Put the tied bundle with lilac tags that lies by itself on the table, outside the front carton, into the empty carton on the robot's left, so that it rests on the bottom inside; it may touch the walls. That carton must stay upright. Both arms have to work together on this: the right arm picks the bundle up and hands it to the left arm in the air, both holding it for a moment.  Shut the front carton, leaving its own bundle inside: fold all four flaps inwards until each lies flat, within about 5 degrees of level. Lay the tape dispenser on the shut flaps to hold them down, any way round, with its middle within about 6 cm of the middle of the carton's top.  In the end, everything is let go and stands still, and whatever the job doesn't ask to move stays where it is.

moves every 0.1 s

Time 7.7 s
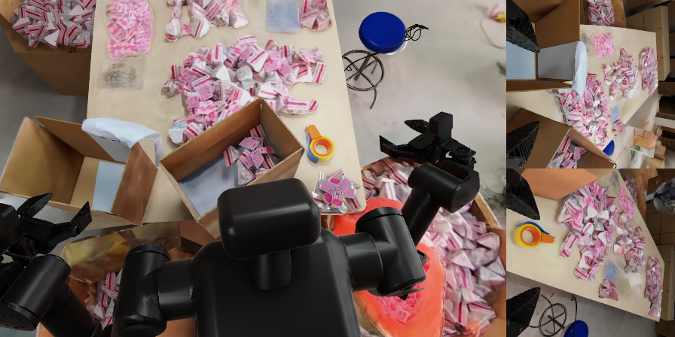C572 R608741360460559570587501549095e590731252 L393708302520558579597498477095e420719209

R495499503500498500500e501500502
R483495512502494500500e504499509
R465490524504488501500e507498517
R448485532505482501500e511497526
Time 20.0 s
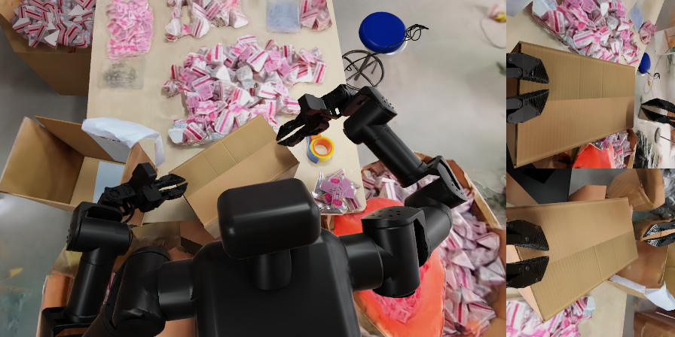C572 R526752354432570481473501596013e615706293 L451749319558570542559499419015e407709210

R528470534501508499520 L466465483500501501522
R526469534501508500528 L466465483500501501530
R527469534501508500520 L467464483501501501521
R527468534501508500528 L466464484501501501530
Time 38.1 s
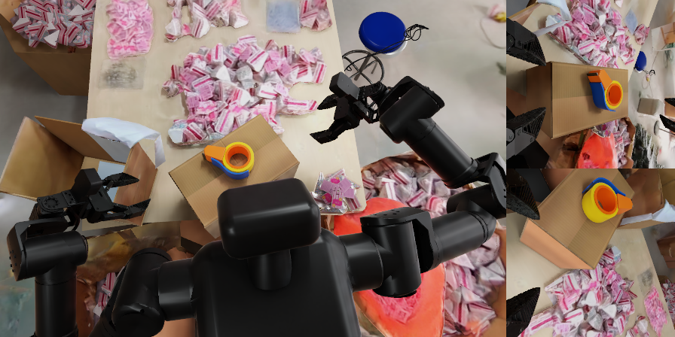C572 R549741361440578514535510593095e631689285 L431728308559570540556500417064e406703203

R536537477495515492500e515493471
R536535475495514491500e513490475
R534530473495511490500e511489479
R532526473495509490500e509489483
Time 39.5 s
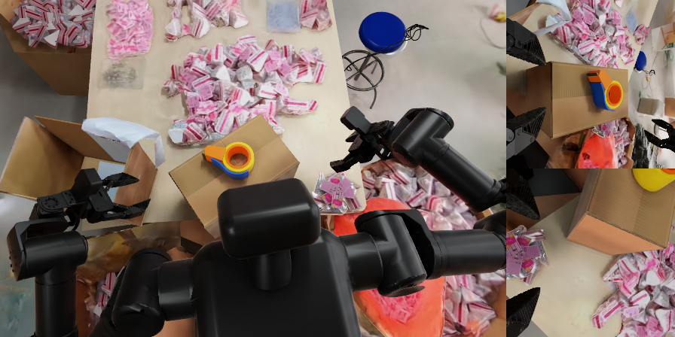C572 R571759344463591519560507580095e638681272 L431728308559570540556500417064e406703203

R497530500501509505500e496521485
R499561495500519508500e490538467
R509589476496527508500e483547450
R519605453494533505500e476545435
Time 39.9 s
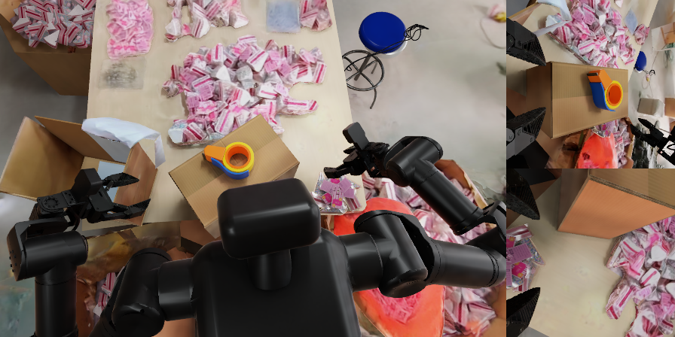C572 R574784343464587533580510559095e633695257 L431728308559570540556500417064e406703203

R530609429491536501500e471536426
R535599410489534497500e469523427
R532577409489528495500e472511438
R519547432492517496500e481503459
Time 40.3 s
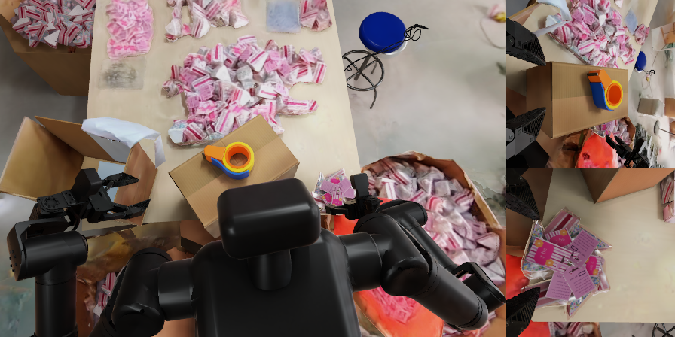C572 R586819313483592535598510519095e622704233 L431728308559570540556500417064e406703203

R508519468496507498500e491500482
R502504492
hold
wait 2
R498505500500502500500
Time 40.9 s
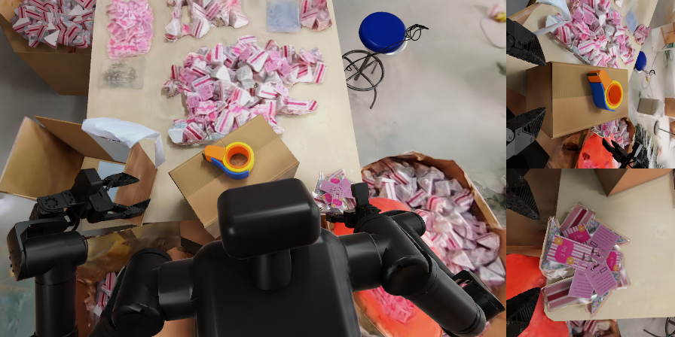C572 R587822309486593534598510515095e620705230 L431728308559570540556500417064e406703203

R495510502500503500500
R491513504500503501500
R491512505501503501500
R494507504
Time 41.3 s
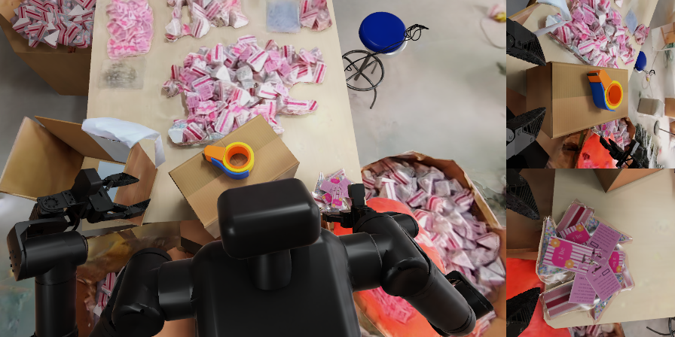C572 R585826310487593534599510511095e617709230 L431728308559570540556500417064e406703203

R496507503
R498509505
R496510504
R495508504500501500500
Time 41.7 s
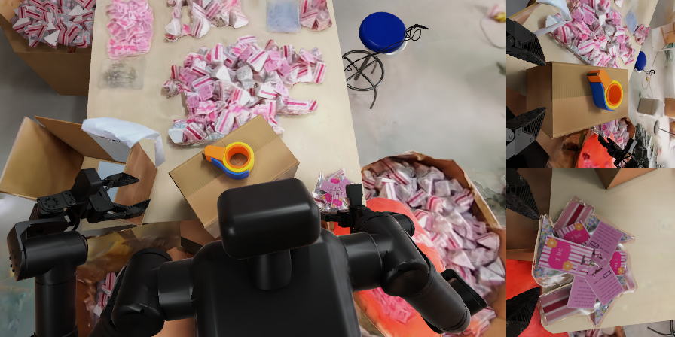C572 R584830311487593535599510510095e615711231 L431728308559570540556500417064e406703203

R496507504
R497506504
R498506503
R497506503
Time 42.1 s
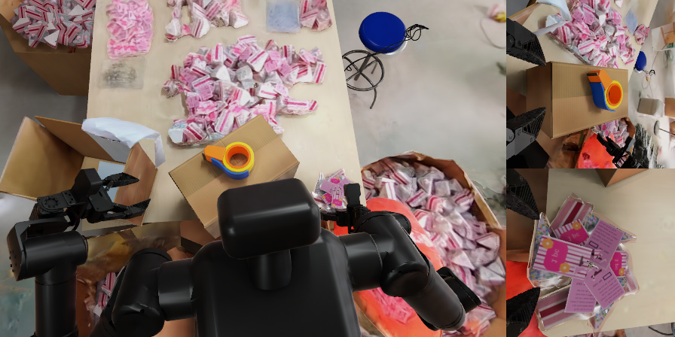C572 R584832312488593535599509510095e613713232 L431728308559570540556500417064e406703203

R497506503
R497505503
R498504503
R498504503
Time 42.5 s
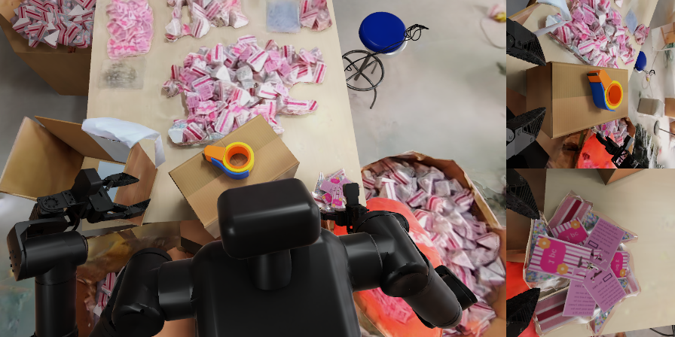C572 R583834312488593535599510510095e612715234 L431728308559570540556500417064e406703203

R498504503
R498504503
R498504503
R498505502
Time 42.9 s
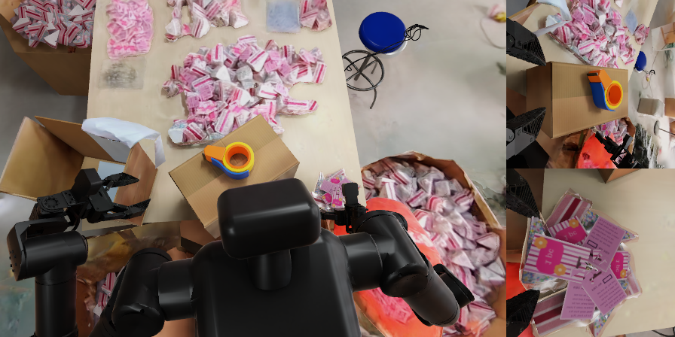C572 R583836313488593535599510510095e612716235 L431728308559570540556500417064e406703203

R498504502
R498504502
R498504503
R498504503
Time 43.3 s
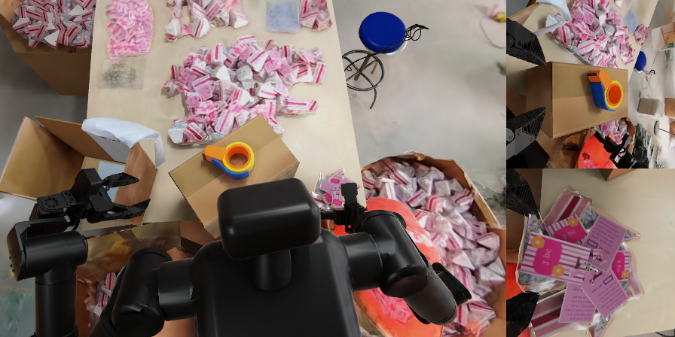C572 R583838314488593535599510510095e611717235 L431728308559570540556500417064e406703203

R498502502500500501460
R498500501500500501460
R499500501500500500460
R500500501500500500460
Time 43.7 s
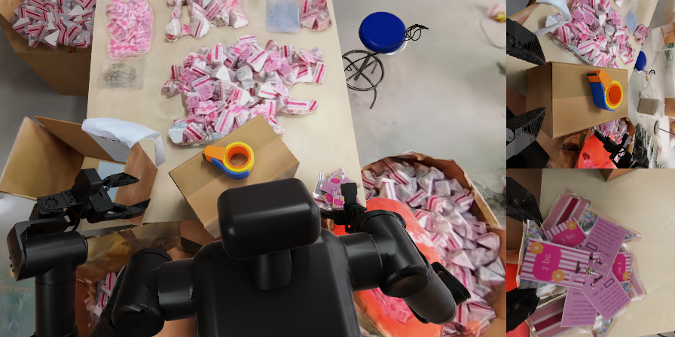C572 R583838314487593534599510510076e611717236 L431728308559570540556500417064e406703203

R499500501500500500460
R499500502500500500460
R499500502500500500460
hold
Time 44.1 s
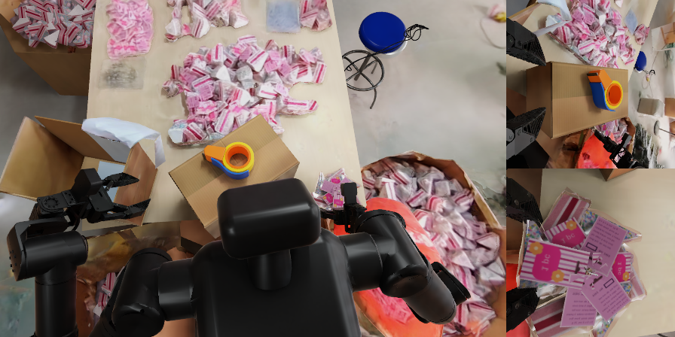C572 R583838314487593534599510510075e611717236 L431728308559570540556500417064e406703203

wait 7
R498494503
R497488504501500500490
R498470504
R501455501
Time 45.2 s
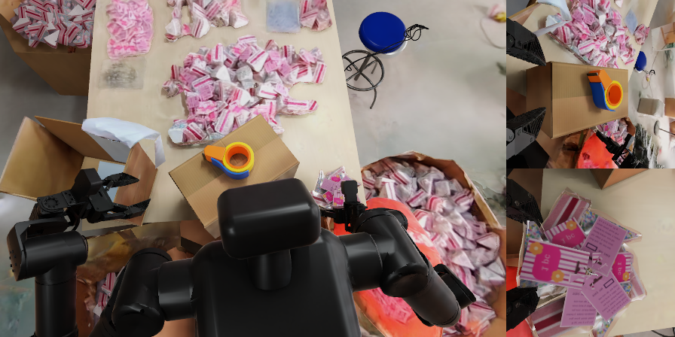C572 R581830314487593534599510509074e613714234 L431728308559570540556500417064e406703203

R500449511503496499490
R498450517504494498490
R494453532506490497490
R491457543508487496490
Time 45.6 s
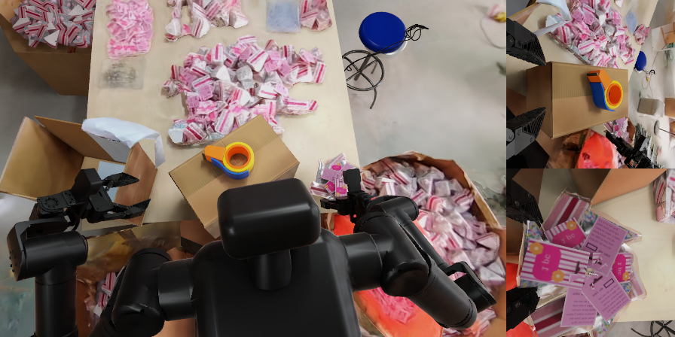C572 R580811322486592537598506520074e620708236 L431728308559570540556500417064e406703203

R490458550509486496490
R489458552509485496490
R488458551510485496490
R487457551510485496490
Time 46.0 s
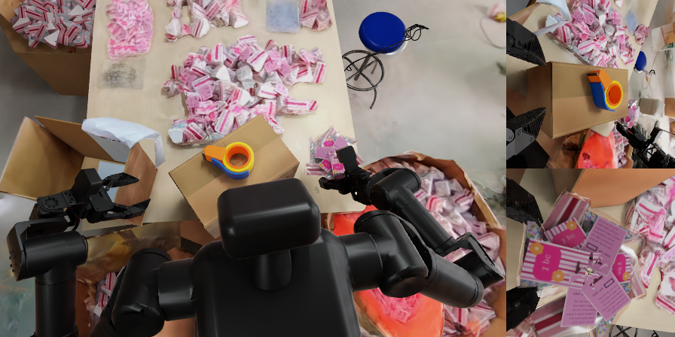C572 R577798339484588544593498537074e625707247 L431728308559570540556500417064e406703203

R487458550509485496490
R488457552509485496490
R489457552510486496490
R489456552510486496490
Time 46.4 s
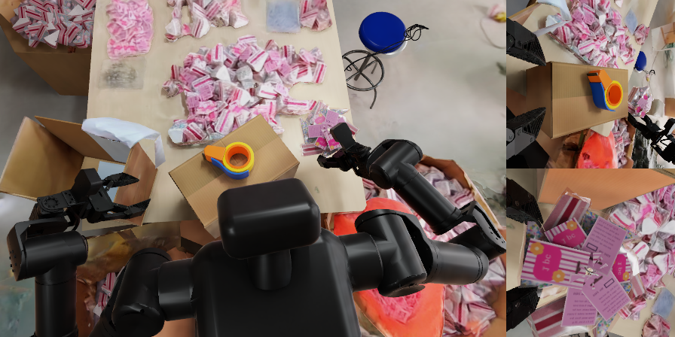C572 R571780359478584550581487557074e629702264 L431728308559570540556500417064e406703203

R488457550509485495490
R490456551510486495490
R489456550510486496490
R487457548510486496490
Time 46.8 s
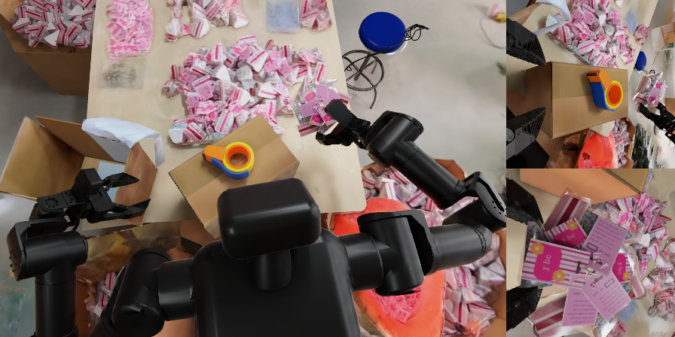C572 R567767375472580553568477569074e630696277 L431728308559570540556500417064e406703203

R483457542510486495490
R478458537510485495490
R472459531510484496490
R470461526510485496490
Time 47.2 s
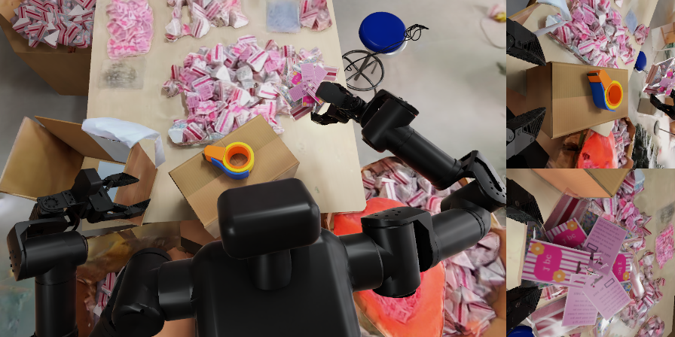C572 R557750390465575557547462579074e628692289 L431728308559570540556500417064e406703203

R464463518510484495490
R458464513510483495490
R452464508511483496490
R451464507511483496490
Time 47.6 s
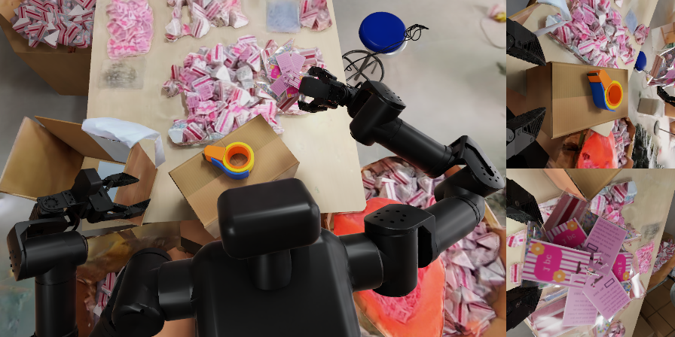C572 R541738395457570557525448582074e624690297 L431728308559570540556500417064e406703203

R450466504510482496490
R451465505510483496490
R453466506510483496490
R453466506510483496490
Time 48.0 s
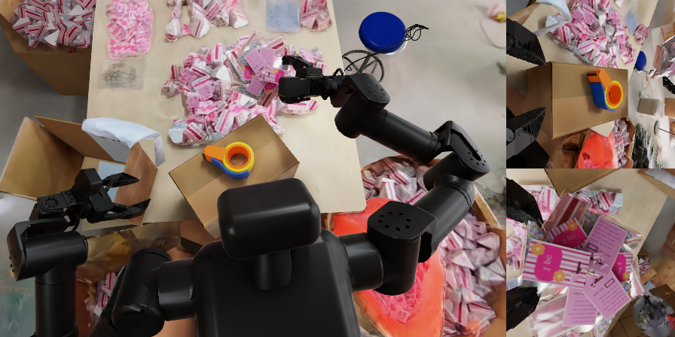C572 R521726396447566554500437577074e618688306 L431728308559570540556500417064e406703203

R454466506510483495490
R453465506511483495490
R453465506511483496490
R454466506510483496490
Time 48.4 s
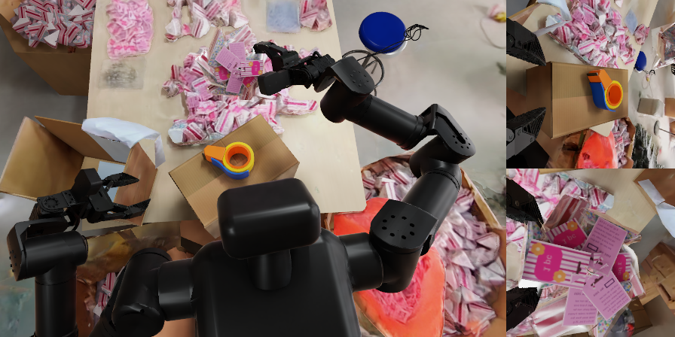C572 R503713398439563548477427565074e610685314 L431728308559570540556500417064e406703203

R473478505506491497490
R491490503
hold
hold
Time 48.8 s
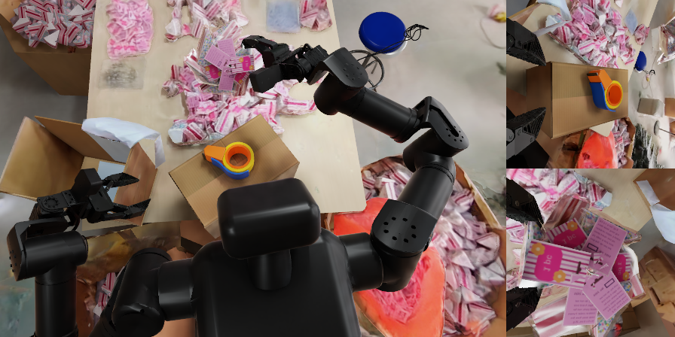C572 R498710399438562548473426561074e607684318 L431728308559570540556500417064e406703203

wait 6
L501500503501499499500e501502502
L501499512502497494500e502508507
L503499523502495487500e502516516
L504498535503493482500e503522525
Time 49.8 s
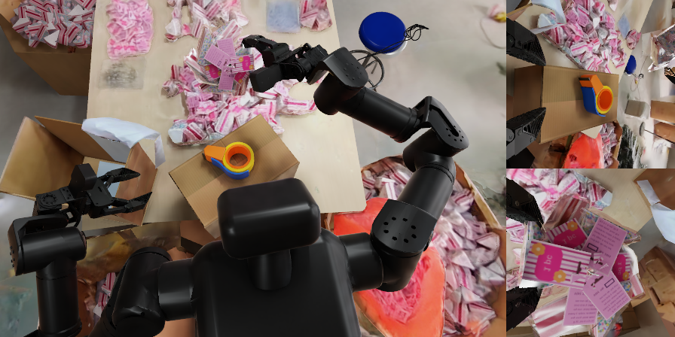C572 R498709399438562548472426561074e607684318 L431728313563564543559496419064e407706206

L507496545503492478500e504526533
L510494551502492475500e505528541
L515491557502494473500e505527548
L521488561501496473500e505523555
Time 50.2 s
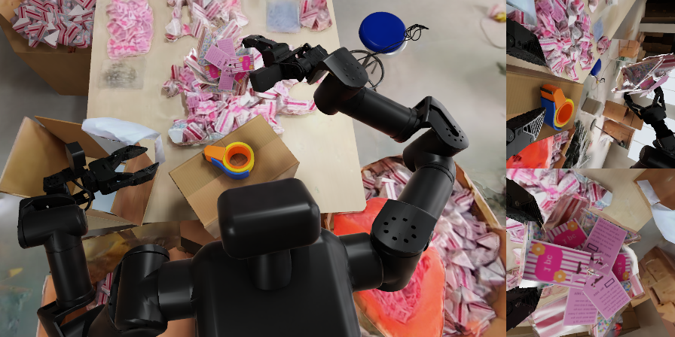C572 R498709399438562548472426561074e607684318 L437725336578534552562473426064e409717225

L526486562499498474500e505518559
L531482560498501476500e505512561
L534481556496503479500e505506560
L535480550496504482500e505500557
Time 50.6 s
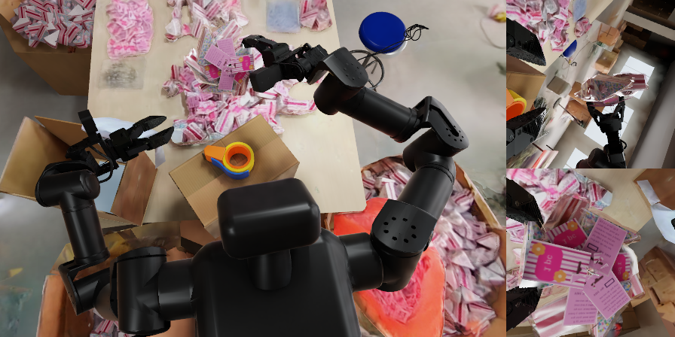C572 R498709399438562548472426561074e607684318 L450718359586510550548450428064e411722247

L533481543496505486500e505496550
L529484534495505490500e504494542
L523487525496504493500e503494532
L514492515498502496500e502496518
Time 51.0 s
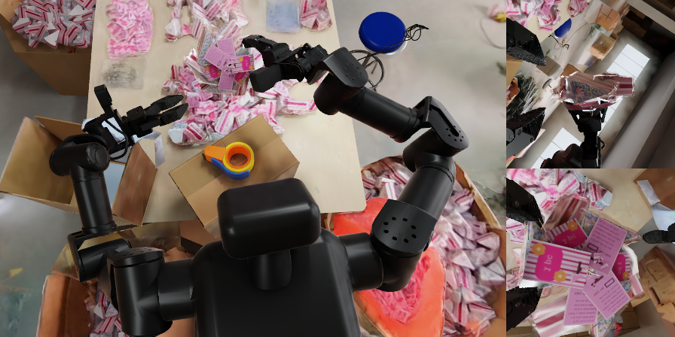C572 R498709399438562548472426561074e607684318 L460713371589501545537440429064e412720262

L506497506e501499507
L502500501
hold
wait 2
L507500503
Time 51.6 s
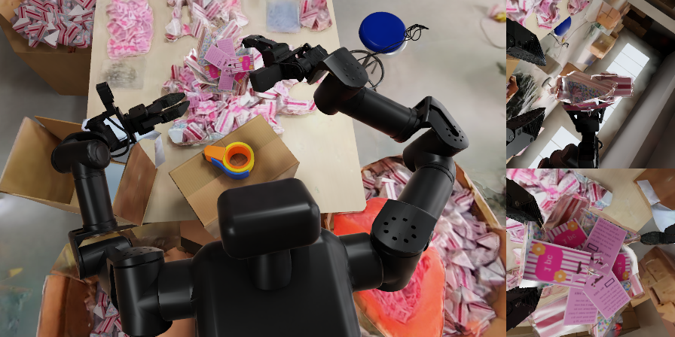C572 R498709399438562548472426561074e607684318 L462712372589500545536440429064e413719264

L512500505
L515498505
L514497505
L510498504
